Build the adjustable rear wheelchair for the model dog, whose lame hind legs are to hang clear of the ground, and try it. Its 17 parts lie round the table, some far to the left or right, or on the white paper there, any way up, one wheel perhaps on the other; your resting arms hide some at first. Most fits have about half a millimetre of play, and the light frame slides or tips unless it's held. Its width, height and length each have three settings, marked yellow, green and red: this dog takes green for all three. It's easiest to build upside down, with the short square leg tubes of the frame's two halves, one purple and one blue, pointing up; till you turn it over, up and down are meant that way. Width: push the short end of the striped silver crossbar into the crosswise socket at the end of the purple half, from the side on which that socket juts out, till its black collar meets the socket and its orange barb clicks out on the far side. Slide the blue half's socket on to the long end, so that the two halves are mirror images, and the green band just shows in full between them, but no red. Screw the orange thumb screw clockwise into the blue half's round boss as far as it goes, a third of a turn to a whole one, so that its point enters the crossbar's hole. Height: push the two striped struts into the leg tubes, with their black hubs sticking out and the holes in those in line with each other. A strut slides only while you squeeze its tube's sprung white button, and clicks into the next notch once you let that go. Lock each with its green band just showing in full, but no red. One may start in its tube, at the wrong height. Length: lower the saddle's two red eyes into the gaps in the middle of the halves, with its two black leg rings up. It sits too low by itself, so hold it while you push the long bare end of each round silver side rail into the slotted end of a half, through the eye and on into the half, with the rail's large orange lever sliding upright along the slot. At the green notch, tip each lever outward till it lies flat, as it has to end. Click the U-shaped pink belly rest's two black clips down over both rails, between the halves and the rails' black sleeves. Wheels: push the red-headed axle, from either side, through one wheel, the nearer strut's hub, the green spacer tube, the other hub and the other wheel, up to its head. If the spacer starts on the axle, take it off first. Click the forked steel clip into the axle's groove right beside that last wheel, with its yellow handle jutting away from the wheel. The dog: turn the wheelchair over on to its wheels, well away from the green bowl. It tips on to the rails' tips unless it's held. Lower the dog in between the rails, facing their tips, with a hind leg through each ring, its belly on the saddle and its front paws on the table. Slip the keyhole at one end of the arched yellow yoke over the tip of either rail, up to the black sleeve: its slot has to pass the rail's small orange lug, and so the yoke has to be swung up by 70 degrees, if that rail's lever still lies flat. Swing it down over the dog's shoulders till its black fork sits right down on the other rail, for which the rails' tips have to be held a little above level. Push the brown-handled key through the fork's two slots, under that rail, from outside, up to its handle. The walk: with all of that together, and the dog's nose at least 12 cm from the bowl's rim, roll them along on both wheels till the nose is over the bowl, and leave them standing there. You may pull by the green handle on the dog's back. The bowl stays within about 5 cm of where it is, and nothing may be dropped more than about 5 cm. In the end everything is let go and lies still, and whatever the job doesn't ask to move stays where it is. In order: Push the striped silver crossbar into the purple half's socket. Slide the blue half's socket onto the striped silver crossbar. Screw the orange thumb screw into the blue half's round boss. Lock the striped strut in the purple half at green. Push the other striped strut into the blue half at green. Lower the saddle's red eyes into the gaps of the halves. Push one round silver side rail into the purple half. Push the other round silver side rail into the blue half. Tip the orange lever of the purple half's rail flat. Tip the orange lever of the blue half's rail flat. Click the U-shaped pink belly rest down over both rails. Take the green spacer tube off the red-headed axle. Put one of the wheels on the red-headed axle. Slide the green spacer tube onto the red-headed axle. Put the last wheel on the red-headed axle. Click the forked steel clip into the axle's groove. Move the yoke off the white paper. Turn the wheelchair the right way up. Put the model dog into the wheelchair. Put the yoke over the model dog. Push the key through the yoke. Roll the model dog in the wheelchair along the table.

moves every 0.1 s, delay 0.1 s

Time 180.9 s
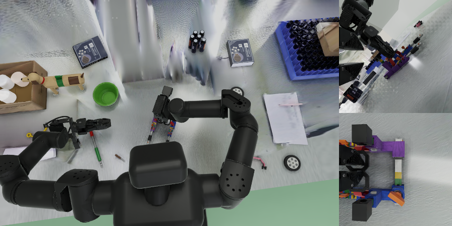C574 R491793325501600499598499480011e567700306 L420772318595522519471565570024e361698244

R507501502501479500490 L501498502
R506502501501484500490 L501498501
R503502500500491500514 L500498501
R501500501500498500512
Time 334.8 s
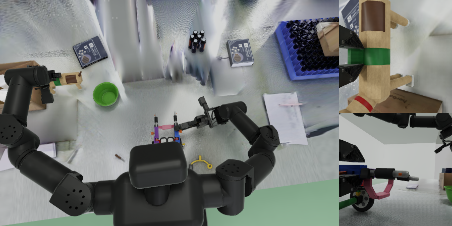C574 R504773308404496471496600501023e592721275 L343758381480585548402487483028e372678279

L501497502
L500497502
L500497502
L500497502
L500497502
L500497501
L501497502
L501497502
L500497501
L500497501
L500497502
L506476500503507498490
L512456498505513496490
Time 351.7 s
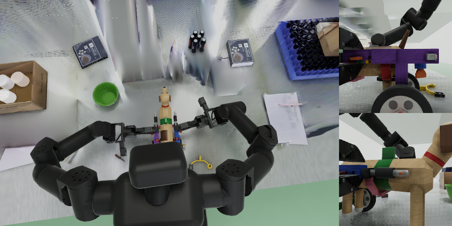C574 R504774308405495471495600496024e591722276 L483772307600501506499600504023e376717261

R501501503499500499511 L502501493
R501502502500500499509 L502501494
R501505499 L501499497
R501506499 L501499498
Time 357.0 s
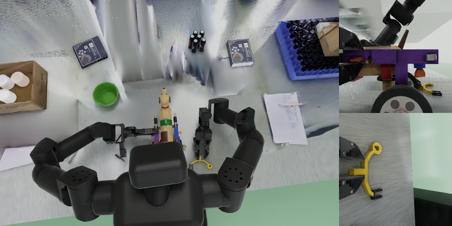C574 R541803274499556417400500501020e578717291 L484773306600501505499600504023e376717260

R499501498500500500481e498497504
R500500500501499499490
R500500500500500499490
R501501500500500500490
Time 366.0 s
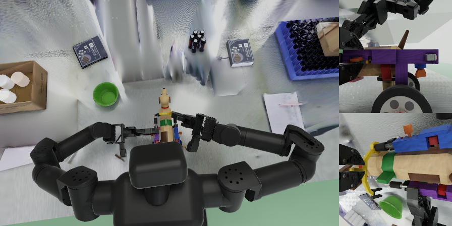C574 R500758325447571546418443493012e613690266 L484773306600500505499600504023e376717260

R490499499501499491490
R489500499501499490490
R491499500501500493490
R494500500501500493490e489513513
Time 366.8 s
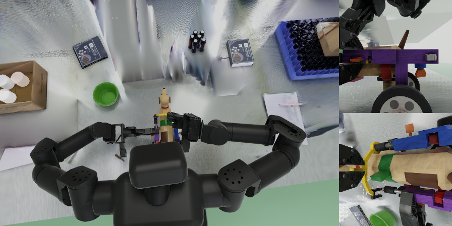C574 R497759325463580547408462493012e606697276 L484773306600500505499600504023e376717260

hold
hold
R499500502499501500490
R499501502499503499490
R497501502499502497490
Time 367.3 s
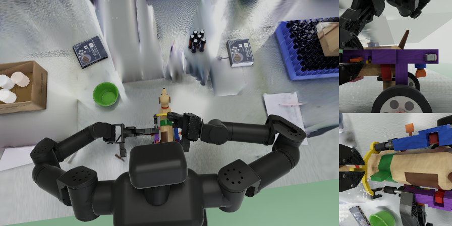C574 R497759325465581547407463495012e605698277 L484773306600500505499600504023e376717260

R496502500500500496490
R496502500500500495490
R497502500500500494490
R497501500500499496490
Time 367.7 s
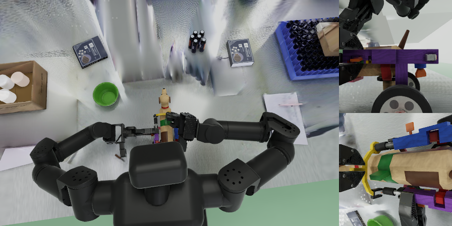C574 R496760325471583547405470495012e602699281 L484773306600500505499600504023e376717260

R497501499501497498490
R495502498501497495490
R493503498500499492490
R494502499500499495490
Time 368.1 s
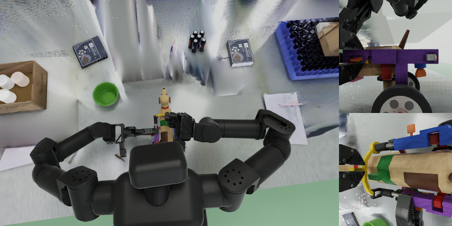C574 R495761325477585547403477493012e598701285 L484773306600501505499600504023e376717260

R494502499500499494490
R494503499501500491490
R494504499501500490490
R495505500501500489490
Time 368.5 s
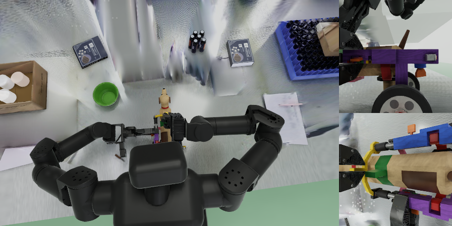C574 R493762325487587548401489493012e591703291 L484773306600501505499600504023e375717260

R497503500500500493490
R498501500
L501498499
hold
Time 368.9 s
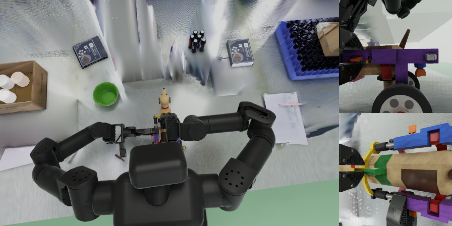C574 R492762325492587548400494493012e585704295 L483773306600501505499600504023e376717260

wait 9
R498502498502502497490 L500500501499500500490
R495502497504503493490 L500501502498500500490
R494502496505503490490 L499503502497500500490
R495501498505503490490e468498518 L499502503497500500490
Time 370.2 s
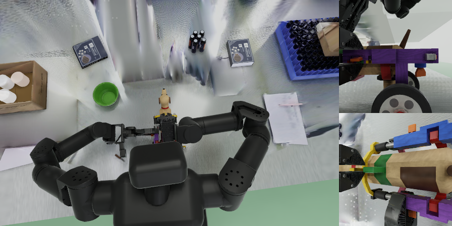C574 R491762324504584553400506497012e576701301 L483774305600501505499600501023e376718260

R496501498504505491490e462462533 L500501503
R496499499505506491490 L500500504
R498499500504501493490 L500499504501500500514
R499499501502498497490 L500499504501500500512
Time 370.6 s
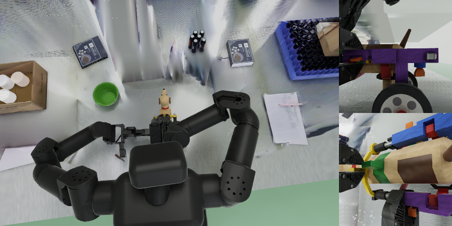C574 R490762323515581557401516504013e565693308 L483774305600502504498600500024e376718261

L499499505500500500509
L498501504
L497502504
L497503504
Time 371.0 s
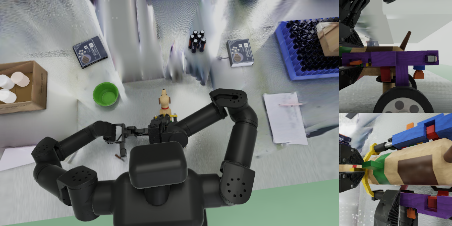C574 R491763323515581557401516503013e563691310 L484773305600501504499600500034e376718261

L497503504
L497503504
L497503504
L485503503
L472502502
Re492482505 L460503501
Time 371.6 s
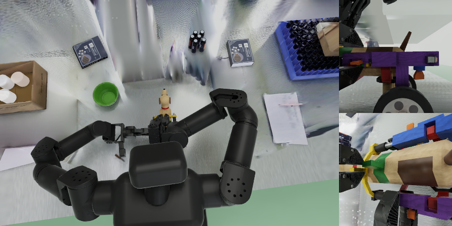C574 R490762323514581557401515503013e562689310 L480773305600500504500600500034e375716260

R502501500e489476506 L455504500
R503499501 L465504497507500506500
R501499501 L478507493514502511500
Re492484503 L484505490517504513492
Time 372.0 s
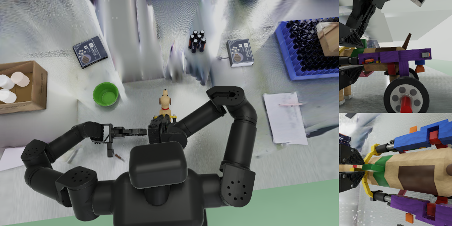C574 R490763323515581557401516503013e559684311 L467773304600506503493599511034e369710256

Re490480504 L482507490519504515492
R501498502 L478508489524507517494
R500499502 L476509486527510519500
Re492487502 L474509486529513520500
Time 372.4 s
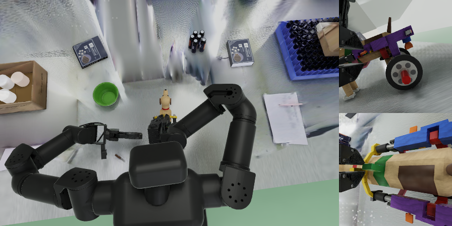C574 R490763323515581557401516503013e557679312 L459777299595530498474585545027e363700249

Re490484502 L473510484530516521500
R501498501 L472510484529519521500
L472509484528521521500
L472509485527524520500
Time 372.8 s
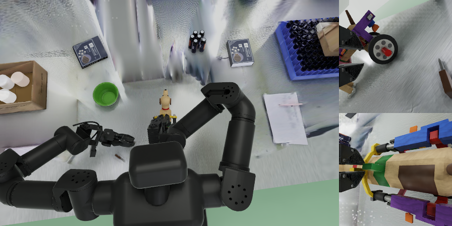C574 R490763323515581557401516503013e555675313 L448781292580560492472547584027e359690242

Re492488501 L472509484524527519500
Re491486501 L472510484521529518500
R500498502 L472510484520530518500
R500499501 L473510484517530517500
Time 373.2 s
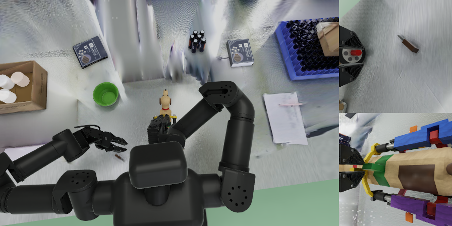C574 R490762323515581557401516503013e553672313 L436785285554583487506512599027e358685238

L475509483513529516500
Re494492500 L477508485509525513500
Re493491500 L479505486502519507500
L486503492499508503500
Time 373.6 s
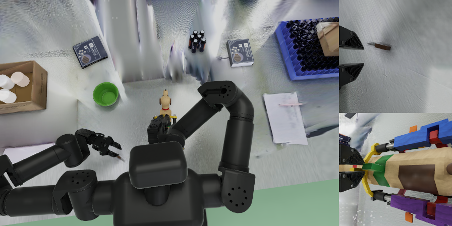C574 R490763323515581557401516503013e552671313 L428787279534592482542503591027e358683236

L491503500
L496503500
L496503499
L497503499
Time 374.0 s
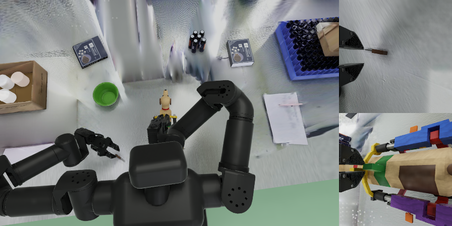C574 R490762323515581557401516503013e551670313 L427788279533593481542503591027e358683236

L497502500
L497502500
L497502500
L496503499
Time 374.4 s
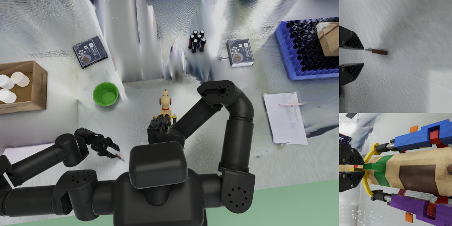C574 R490762323515581557401516503013e551670313 L427787279533593481542503591027e358683236

L496503499
L496503500
L496502500
L497502500
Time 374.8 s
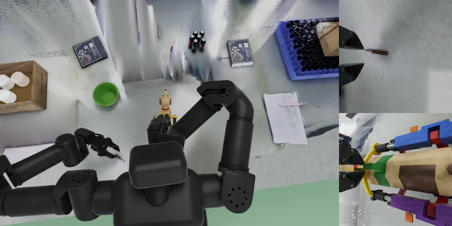C574 R490762323515581557401516503013e551670313 L427787279533593481542503591027e358683236

L497502500
L497503500
L497503499
R499500501 L489503498498504499500
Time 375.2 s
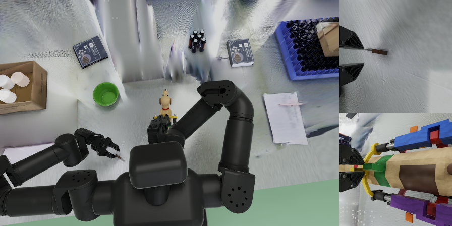C574 R490762323515581557401516503013e551670313 L427787279533593481542503591027e358683236

L489503498498504499500
L491504501
L497502500
L497502500
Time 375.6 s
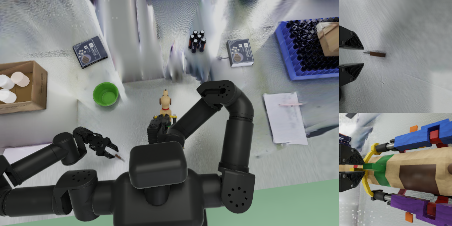C574 R490762323515581557401516503012e551670313 L424788279533592479546504589027e358684237

L498501499
L498501499
L498502499
L498502499
L498501499
L498501499
L498502500
L498502500
L497501499
L497501499
L489507500498507494500
L482513501496513487500
L482513503497507493500
L491507501
L498502499
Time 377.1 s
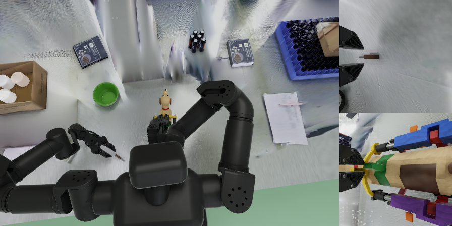C574 R490762323515581557401516503012e551670313 L420791279540587471557501582027e358686239

L498502499
L498502499
L498502499
L498502499
L498501499
L498501498
L498501499
L498501499
L498501499
L498501499
L501512496
L505522494500499500500
L508525492
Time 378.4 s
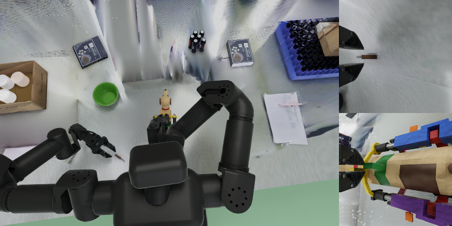C574 R490762323515581557401516503012e551670313 L422795278541586471556502583027e358687241

L506523496
L504519499
L504518498
L500512499e502493517
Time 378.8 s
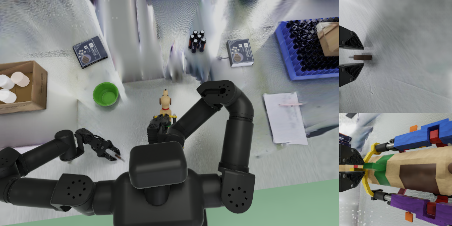C574 R490762323515581557401516503012e551670313 L425803276542586471556501583027e359688247

L498506499
L499502502501500500474
L499501502501500500474
L499501502501500500483
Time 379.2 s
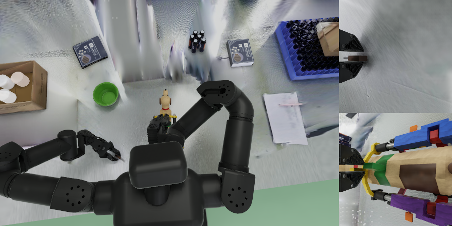C574 R490762323515581557401516503012e551670313 L425804275541586471556501583010e360687251

L499501502500500500492
L499500501500500500492
L499500501500500500492
hold
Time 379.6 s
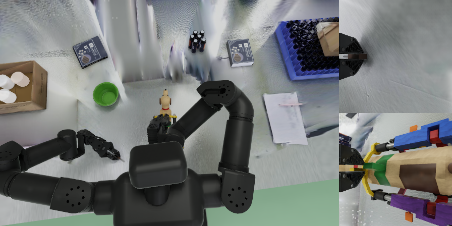C574 R490762323515581557401516503012e551670313 L425804275541586471556501583010e360686250

hold
L499491501
L498481501
L499471504
L498466506
L499479506
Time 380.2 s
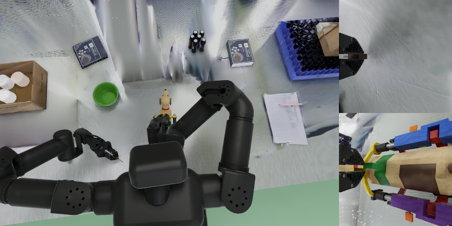C574 R490762323515581557401516503012e551670313 L424794275541586470557502582010e359684244

L500493505
hold
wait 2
L512496517502495500492
L525491532502490499492
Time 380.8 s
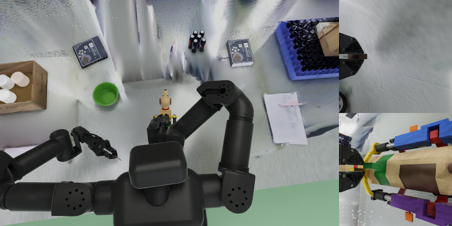C574 R490762323515581557401516503012e551670313 L427791280543586474551500586010e359684245

L535487544503487497492
L537487550503485497492
L538487552502484497492
L539486553502483497492
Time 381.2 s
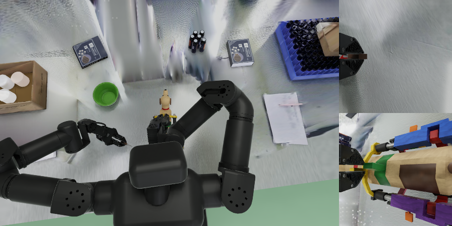C574 R490762323515581557401516503012e551670313 L440787298551585486532497595010e361683255

L538487552502483496492
L537487551502484495492
L533490546500485495492e514508527
L530491542500486495492e514510524
